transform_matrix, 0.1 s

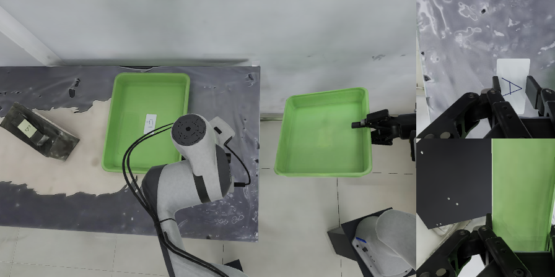R 351 -290 33, 34 83 -44, 55 21 81, 50. L 394 177 104, -2 0 -100, 36 93 -1, 35. Camera 210 134 999, 28 2 -96, -32 -94 -12
right matrix: -0.762 0.550 0.342 0.351 0.521 0.207 0.828 -0.290 0.385 0.809 -0.444 0.033; gripper: 0.050
left matrix: -0.931 0.365 -0.020 0.394 0.365 0.931 0.001 0.177 0.018 -0.007 -1.000 0.104; gripper: 0.035

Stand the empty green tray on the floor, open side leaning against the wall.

right matrix: -0.708 0.644 0.291 0.376 0.534 0.218 0.817 -0.319 0.462 0.734 -0.498 0.011; gripper: 0.009
left matrix: -0.929 0.369 0.000 0.375 0.369 0.929 0.002 0.196 0.001 0.002 -1.000 0.103; gripper: 0.000
